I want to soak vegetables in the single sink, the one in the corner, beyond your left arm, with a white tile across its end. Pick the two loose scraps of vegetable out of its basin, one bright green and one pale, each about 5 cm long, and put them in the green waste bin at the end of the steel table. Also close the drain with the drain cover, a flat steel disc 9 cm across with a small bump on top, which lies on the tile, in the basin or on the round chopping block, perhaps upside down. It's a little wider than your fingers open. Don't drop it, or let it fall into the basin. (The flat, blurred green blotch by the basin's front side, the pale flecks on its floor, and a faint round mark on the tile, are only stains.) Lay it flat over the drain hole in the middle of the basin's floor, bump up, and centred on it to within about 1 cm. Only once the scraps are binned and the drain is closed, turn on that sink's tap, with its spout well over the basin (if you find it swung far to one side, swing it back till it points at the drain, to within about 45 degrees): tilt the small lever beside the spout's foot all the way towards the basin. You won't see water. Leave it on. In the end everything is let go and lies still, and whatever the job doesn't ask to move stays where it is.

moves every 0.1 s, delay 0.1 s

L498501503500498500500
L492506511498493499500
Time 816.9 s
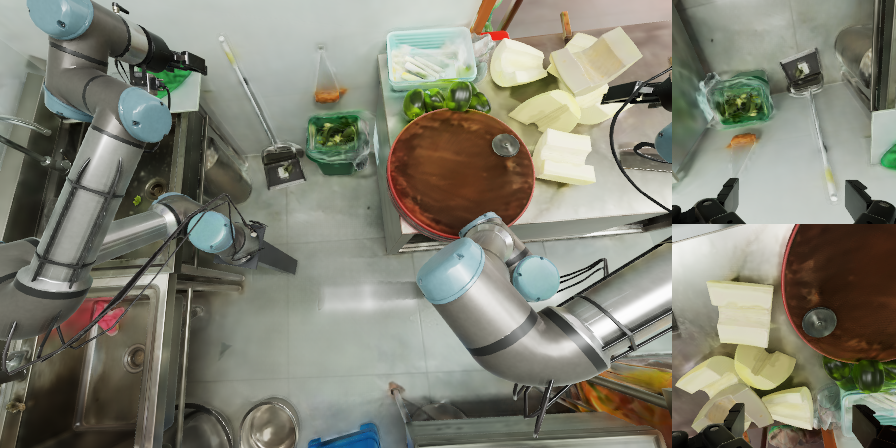C575 R645645352508587549401501515088 L395648391509588548401501516087

L482513524497484497500
L468523539494474495500
L451535553492463493500
L430550564491452491500
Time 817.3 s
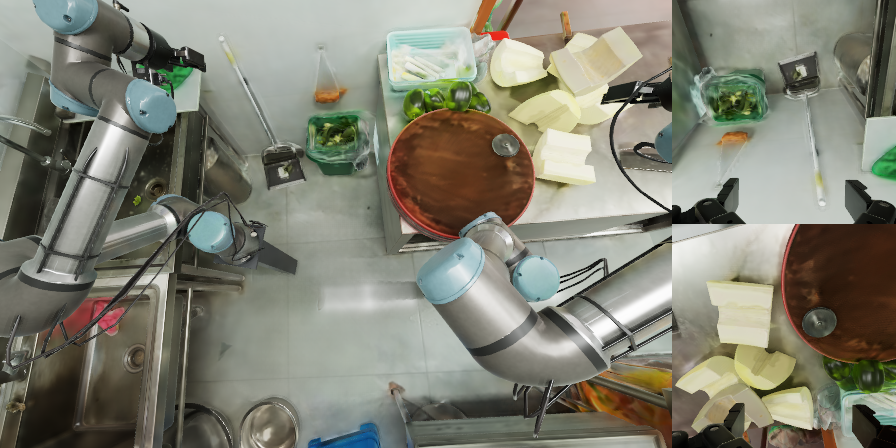C575 R645645352508587549401501515088 L391651396505589546400503504087

L405566570490442489500
L420555555492453492500
L399569553492447491500
L377584546492441490500
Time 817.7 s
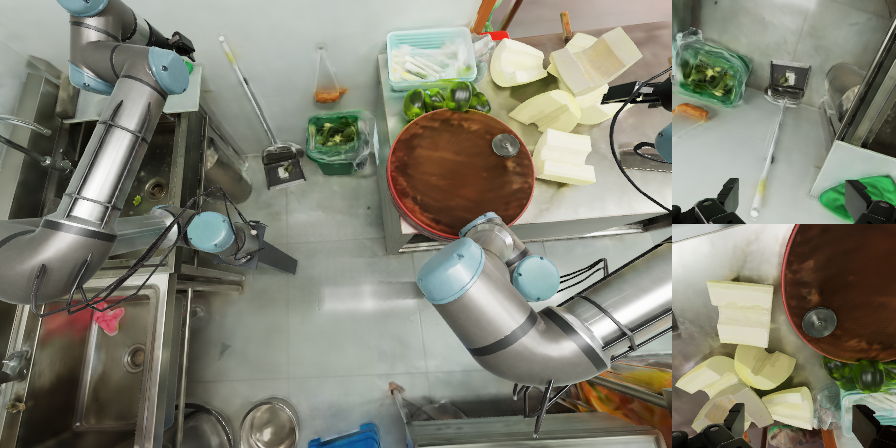C575 R645645352508587549401501515088 L373664411494592539408509463087

L397570534494452491500
L372589525493443490500
L403568514495458492500
L376589502494448491500
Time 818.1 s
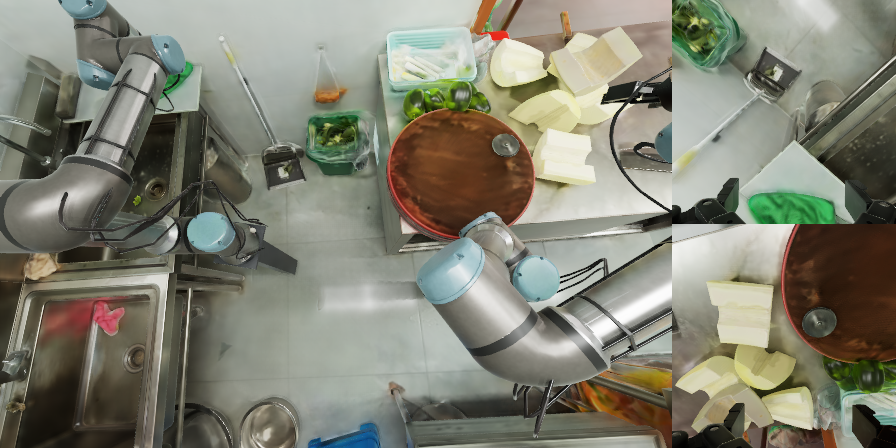C575 R645645352508587549401501515088 L346682421486595528433512426087

L405570497496461494500
L377594482495450492500
L405573482497461494500
L380597463496450493500
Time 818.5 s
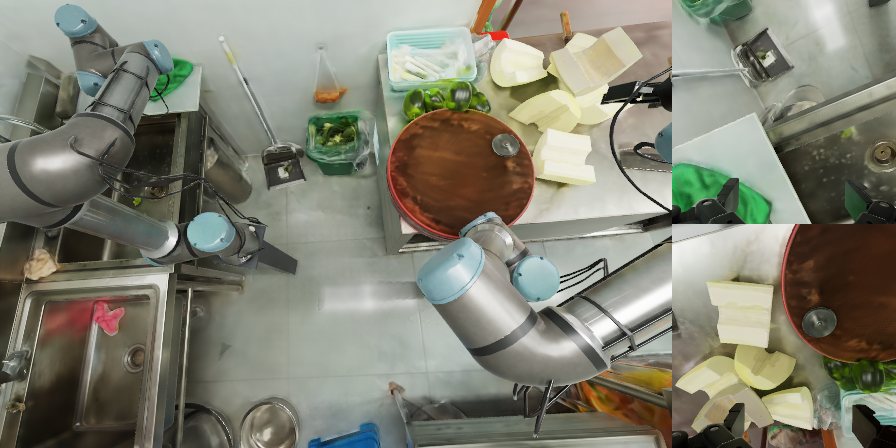C575 R645645352508587549401501515088 L320701420483597518466512407087

L408576468497462494500
L388599446496452493500
L415577455497463495500
L400598432497454494500
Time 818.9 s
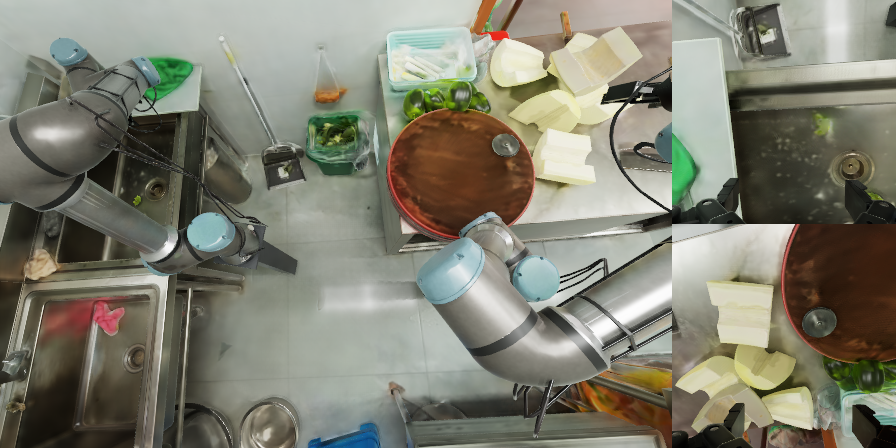C575 R645645352508587549401501515088 L294722412483598509503510401087

L425575445498465495500
L415593423497458494500
L438571439498468496500
L432586421497462495500
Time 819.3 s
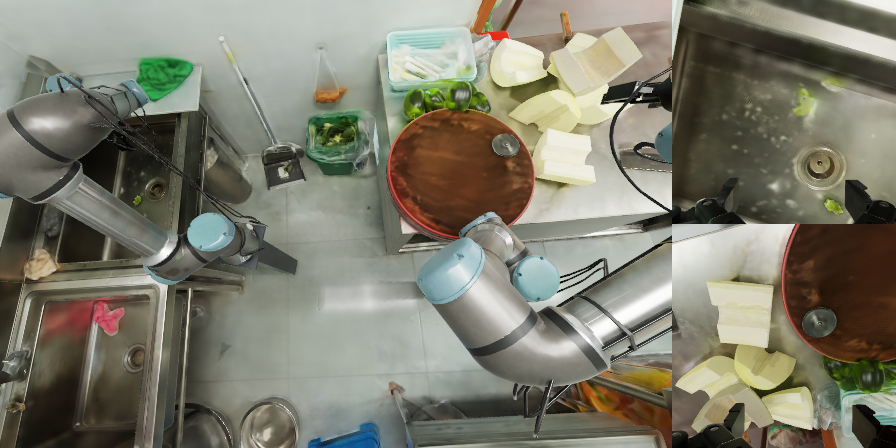C575 R645645352508587549401501515088 L274743397486599502536507407087

L451565439498471496500
L449575425498467496500
L453577420498466496500
L458575420498468496500
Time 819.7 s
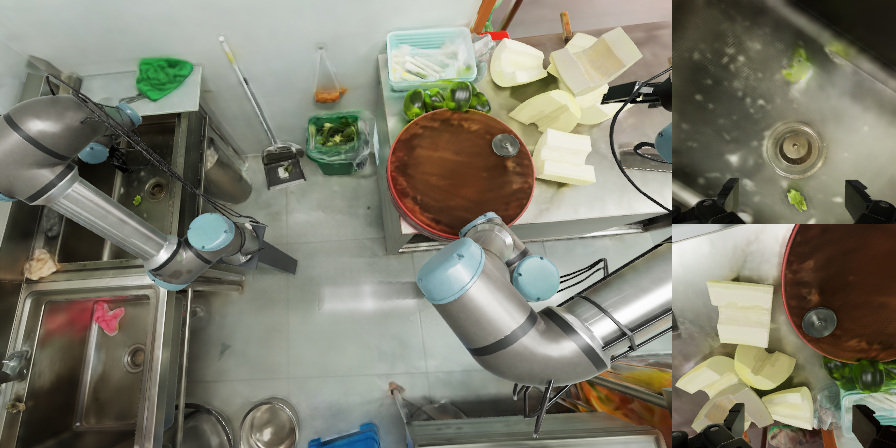C575 R645645352508587549401501515088 L260760380490599496560503420087

L467562432498473497500
L479543453498482498500
L488526472499489499500
L494514485499494499500
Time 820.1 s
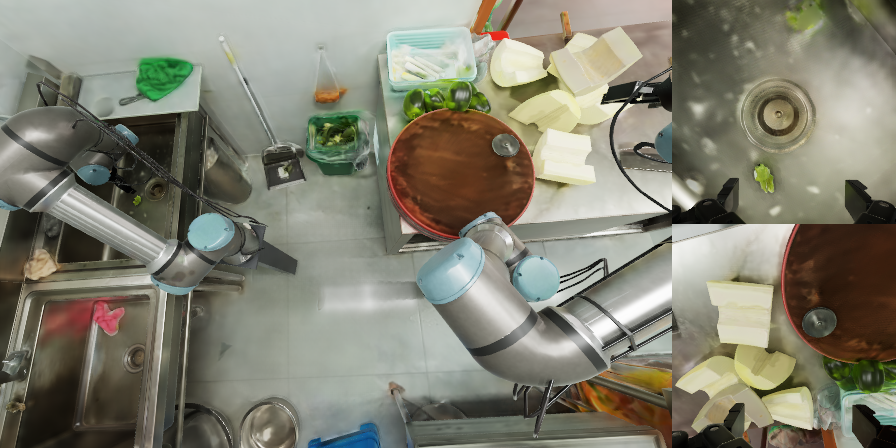C575 R645645352508587549401501515088 L251776364494600493577500436087

L497507493
L498504497
L499502498
hold
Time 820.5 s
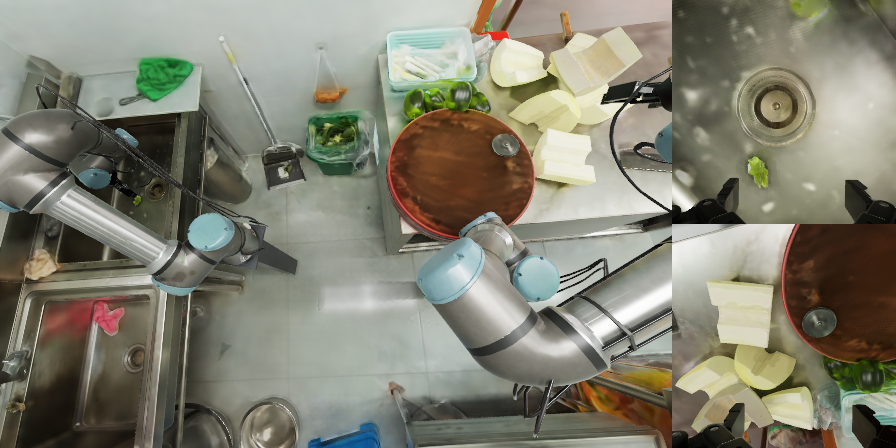C575 R645645352508587549401501515088 L250778361495600492579499439087

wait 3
L490508500502495500500
L467529497505483498500
L446549491509471496500
L441555489510467496500
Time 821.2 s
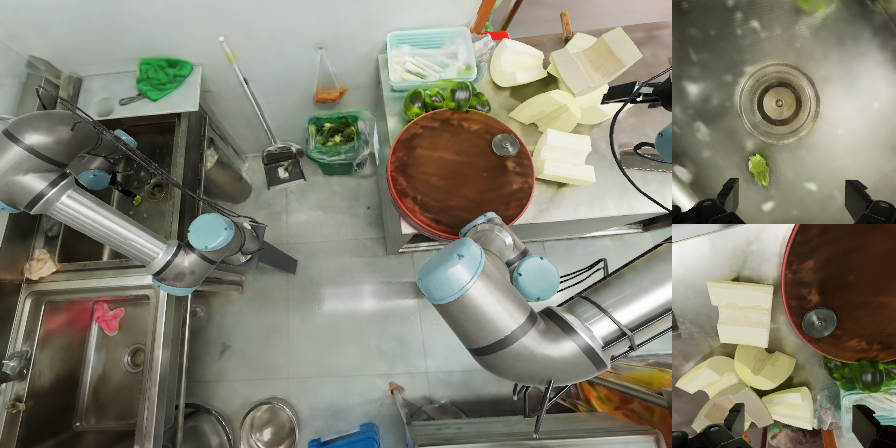C575 R645645352508587549401501515088 L247781360496600493582499443087

L453545490508473497500
L469530492505482498500
L483517496503490499500
L492508498502495499500
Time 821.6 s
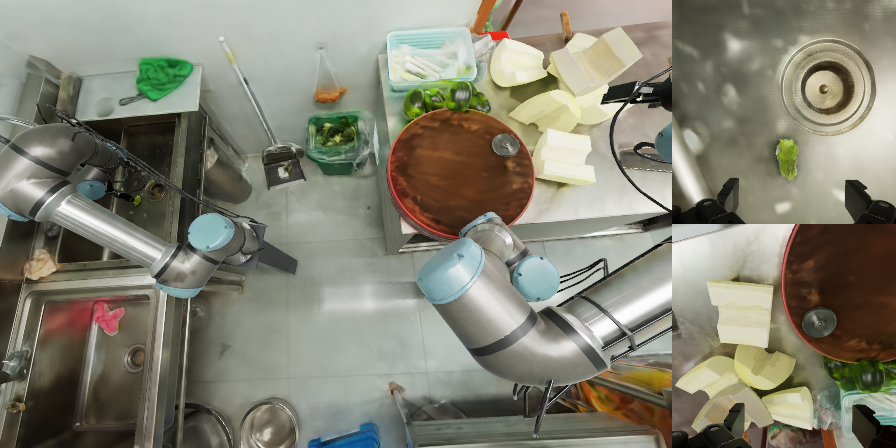C575 R645645352508587549401501515088 L236792358500600499593500464087

L496504500
L498501500
hold
hold
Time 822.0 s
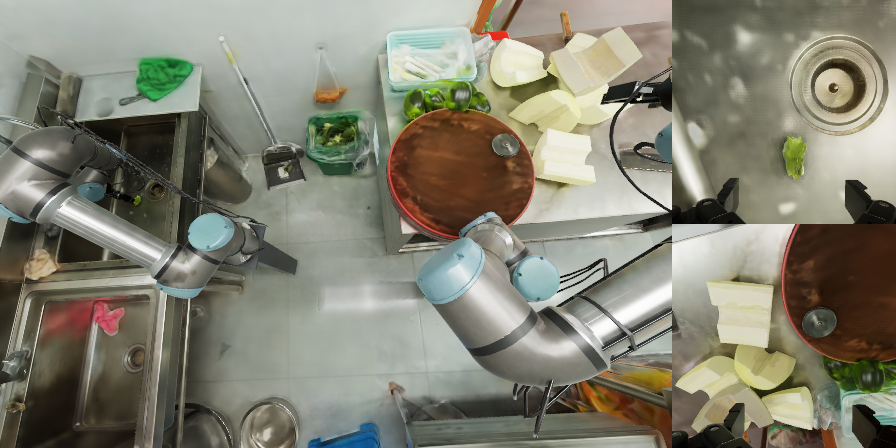C575 R645645352508587549401501515088 L234793357500600500594500467087

hold
hold
hold
L503505502499500500470
L504511504499499500470
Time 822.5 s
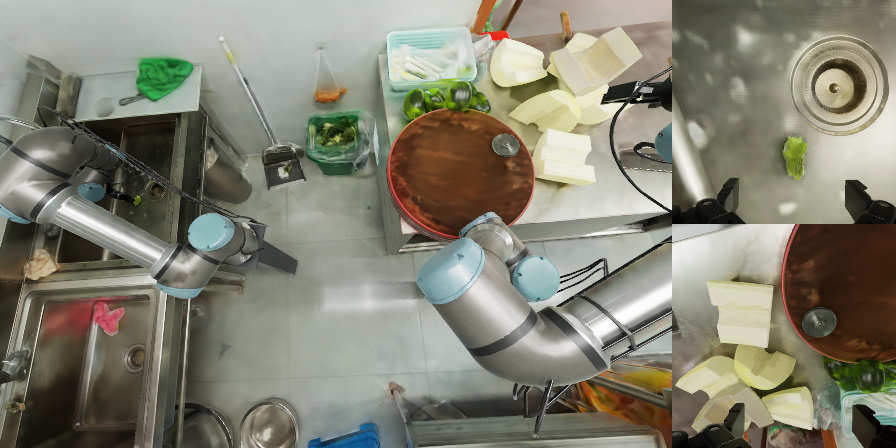C575 R645645352508587549401501515088 L234793357500600501594500467087

L506516506499497500470
L507521507500496500490
L507522507500496500483
L506519506500496500500
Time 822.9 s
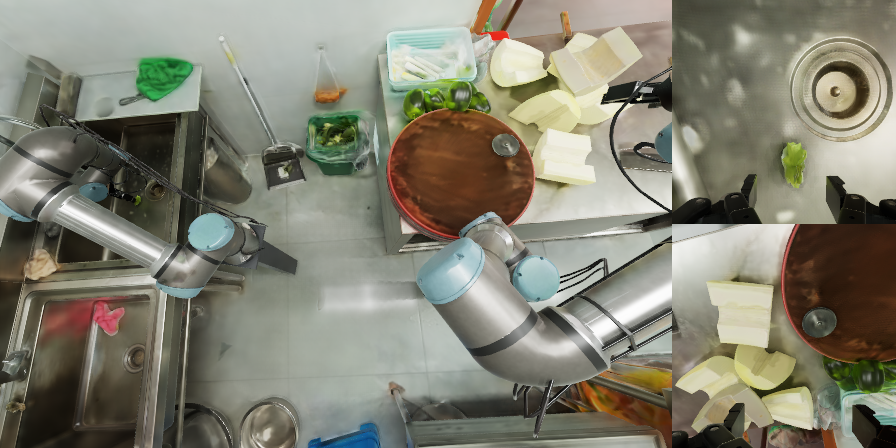C575 R645645352508587549401501515088 L235796359500600500595500469059

L505520505
L504520503
L503516502
L501516502
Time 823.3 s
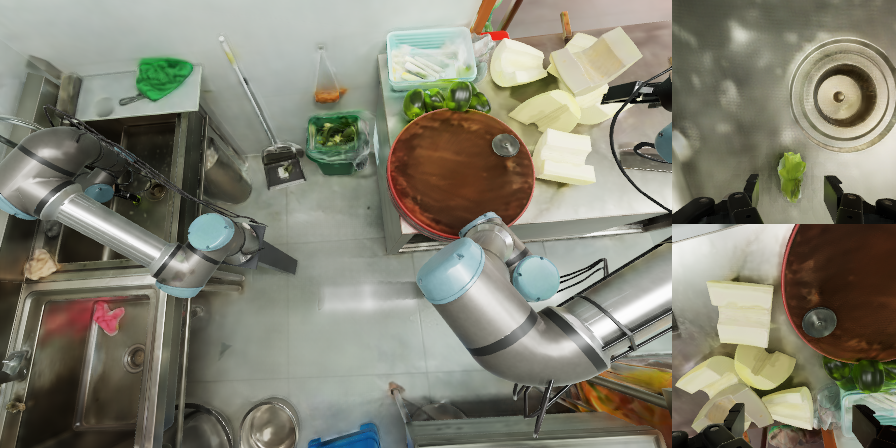C575 R645645352508587549401501515088 L236801360501600500596499471057

L500516501
L500514501
L500510501
L500506501
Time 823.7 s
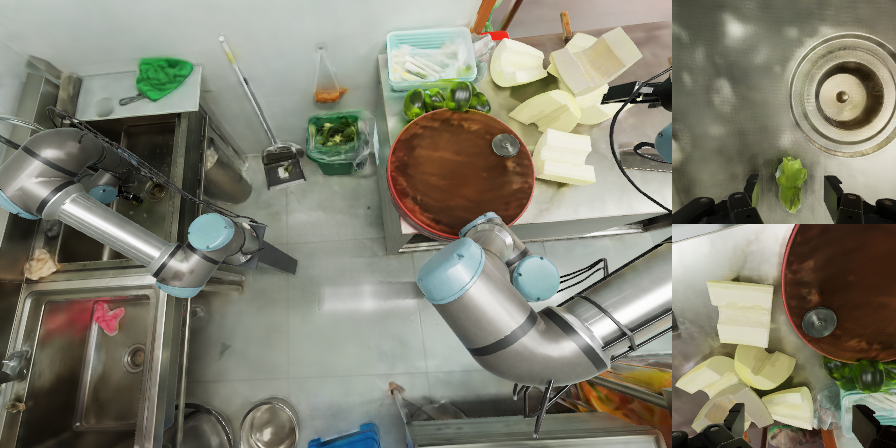C575 R645645352508587549401501515088 L237805360501600500596499471057

L500503501
L500502501
L500501501500500501460
L499501501500500501460
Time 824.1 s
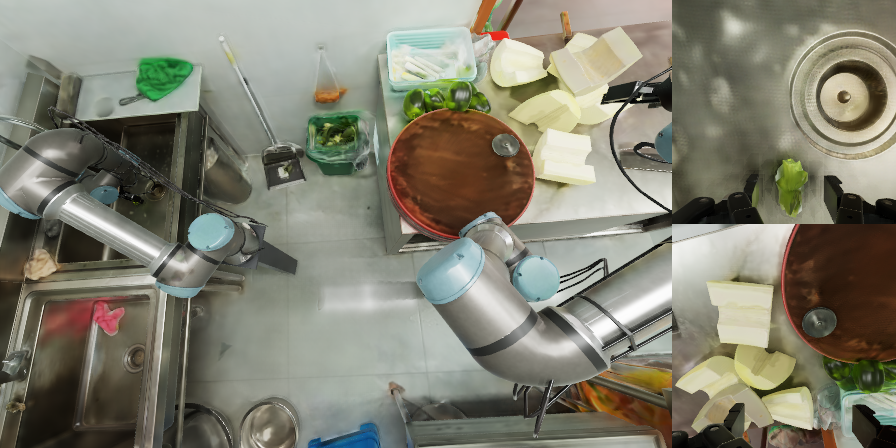C575 R645645352508587549401501515088 L237806360501600500596500471057

L499500500500500500460
hold
L501500499500500500460
L500500499500500500468
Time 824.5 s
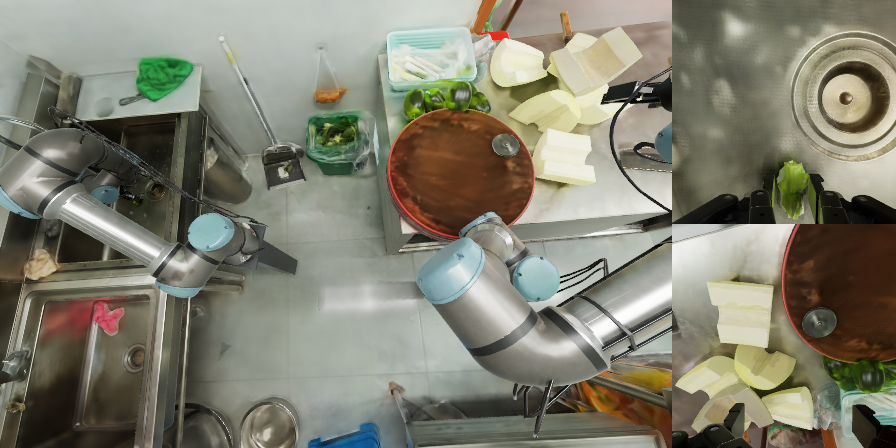C575 R645645352508587549401501515088 L236806360500600500596500471027

L500500500500500500476
L500500500500500500476
L500500500500500500476
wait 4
L500494500
L500488500
L500488500
L499482500
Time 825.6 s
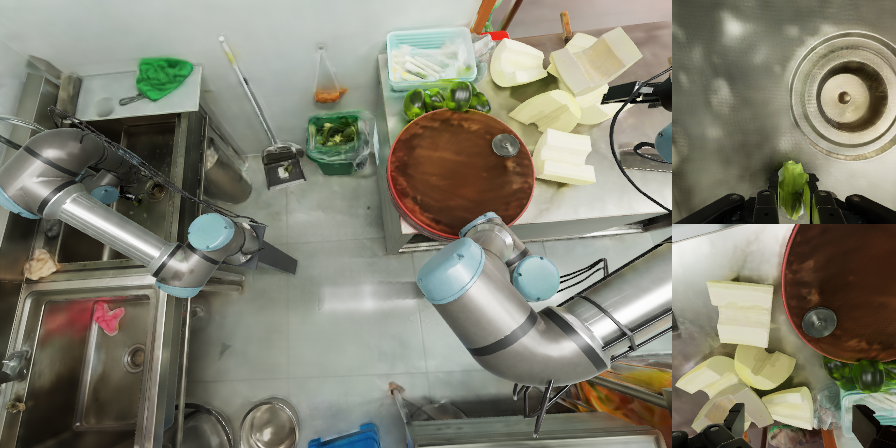C575 R645645352508587549401501515088 L237805360500600500596500471024

L499480500
L500483500
L500481500
L500480500
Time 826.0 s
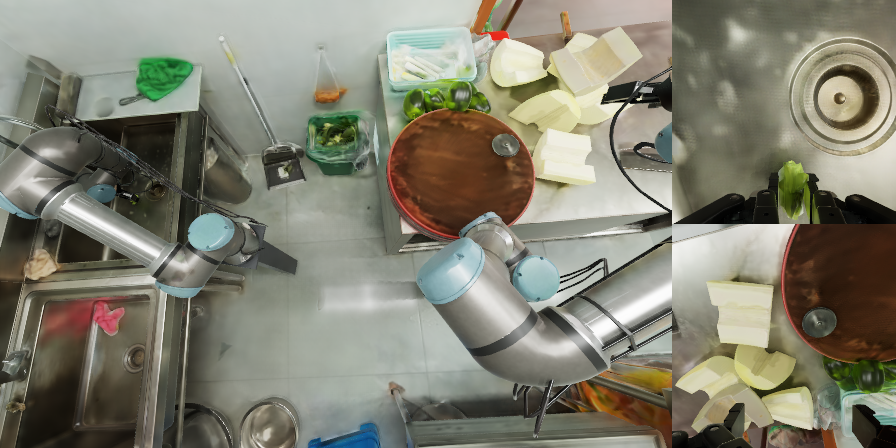C575 R645645352508587549401501515088 L237801360500600500596500471024

L499484500
L499488501
L499492501
L499495501
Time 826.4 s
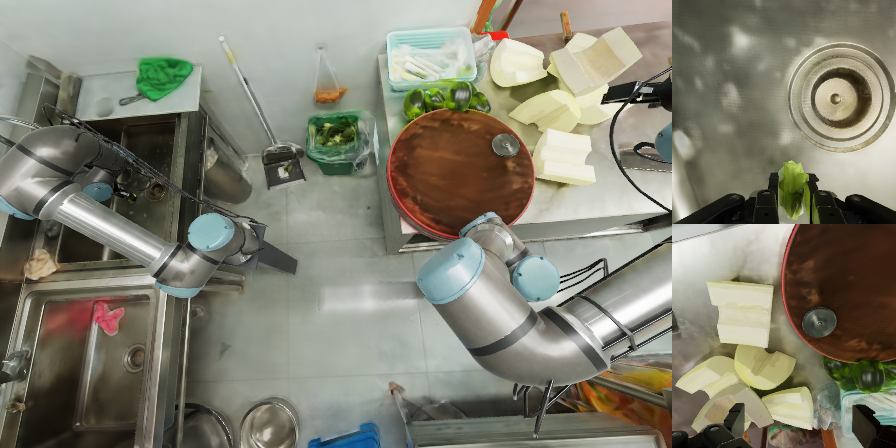C575 R645645352508587549401501515088 L237798360500600500596500471024

L499496500
L499497500
L500498500
hold
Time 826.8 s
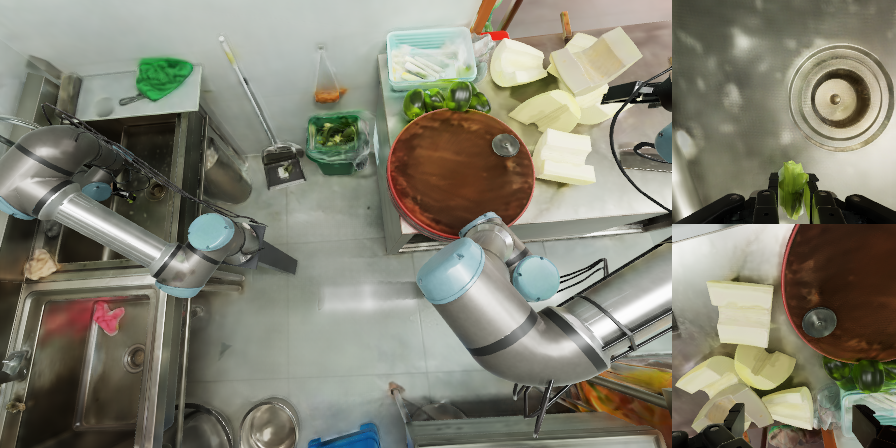C575 R645645352508587549401501515088 L237797360500600500596500471024

hold
L504496505499503501490
L516485518497510502490
L536469535494520505490
L560450554491532508490
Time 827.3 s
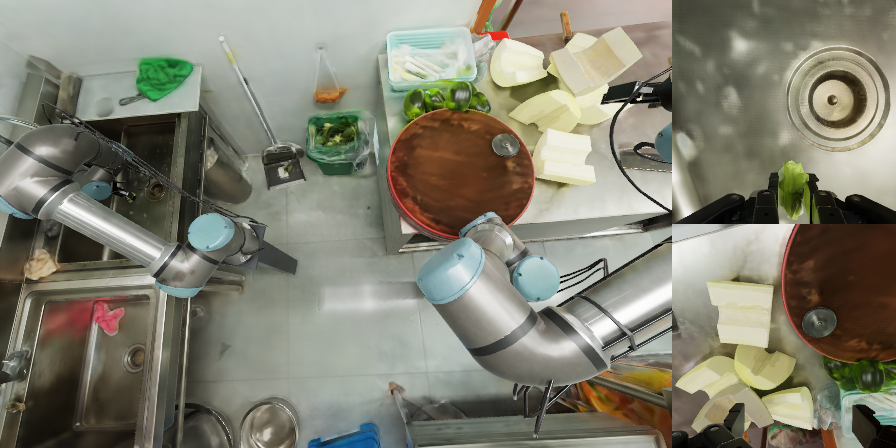C575 R645645352508587549401501515088 L238796361499600499595500469024

L586432567487544511490
L574442555489538509490
L591432556487546512490
L607425552485553514490
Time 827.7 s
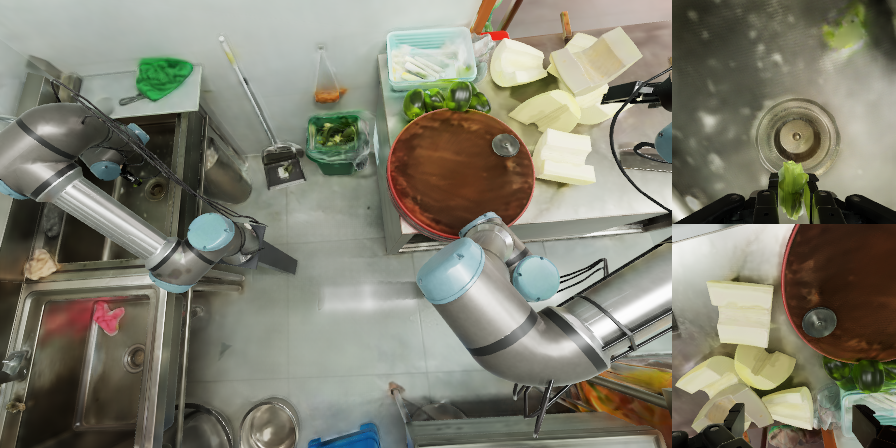C575 R645645352508587549401501515088 L254782375491599492581503442024

L588440540488543512490
L602432535486550514490
L610429526485555517490
L588444518488545514490
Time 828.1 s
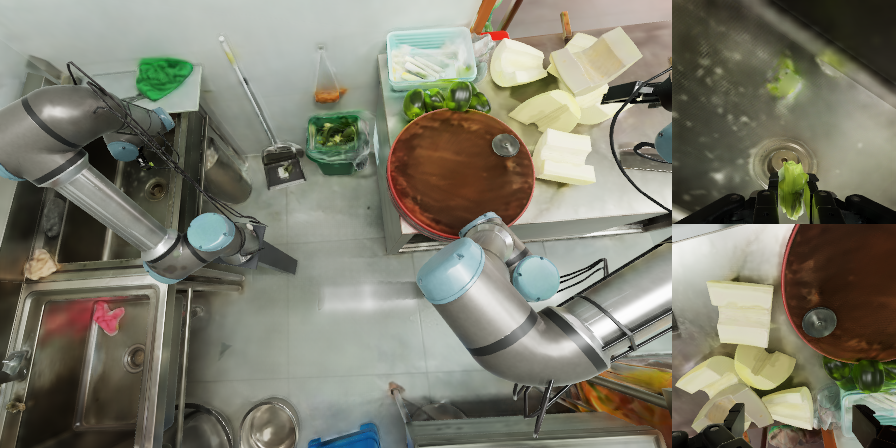C575 R645645352508587549401501515088 L277766386476596487552502415024

L594441510487550516490
L591443502487551517490
L590445495487553519490
L582450491487551519490
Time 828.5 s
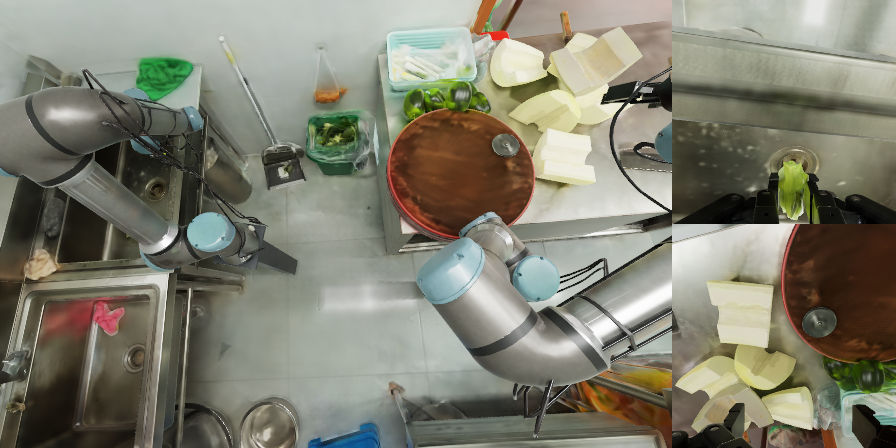C575 R645645352508587549401501515088 L301751390459591491512495401023

L567459488489545517490
L549471489492534513490
L531482492495522509490
L517490496497513505490
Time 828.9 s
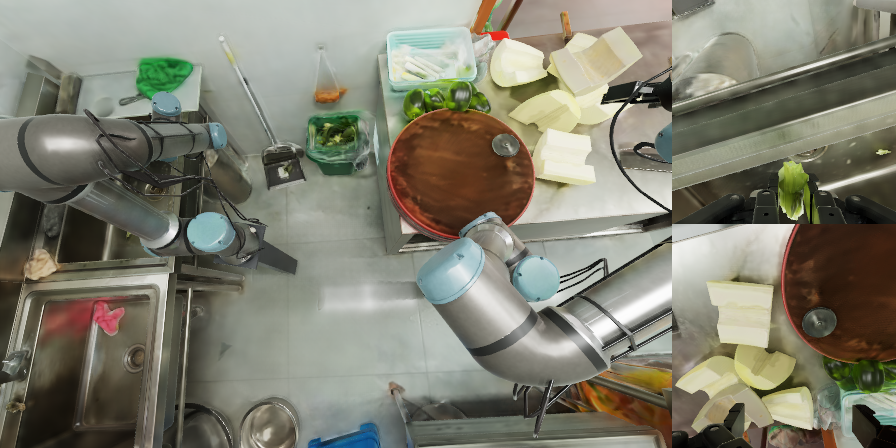C575 R645645352508587549401501515088 L318740387445583501476485404023

L509495498499506503490
L504498500499503501490
L502499500
hold
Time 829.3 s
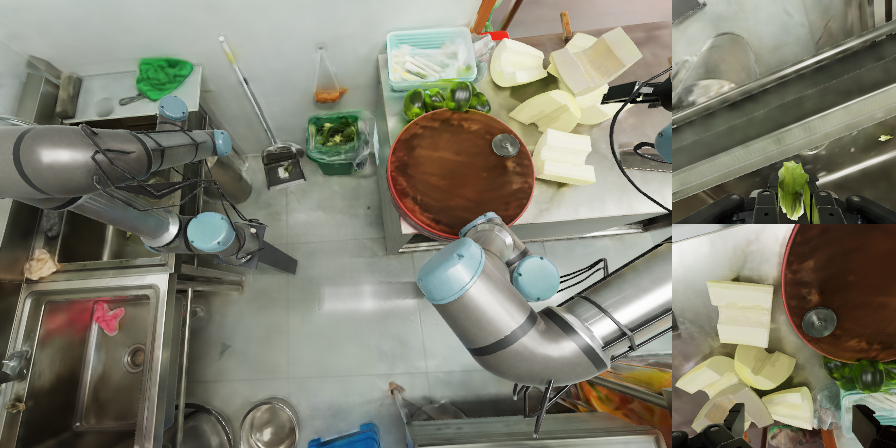C575 R645645352508587549401501515088 L321738387442581504469483406023

L503502505
L510505519499503499490
L522510541499507497490
L539518568498511494490
